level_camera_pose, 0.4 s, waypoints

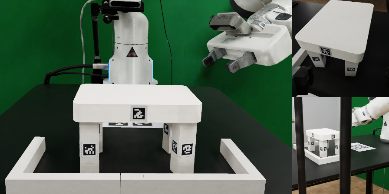R 152 96 685, -79 52 -34, -37 3 93, 69. Camera 276, 1 24 97, 100 -3 0
R538524421421552466463503593069

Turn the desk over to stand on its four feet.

R537526424422554469463500593070
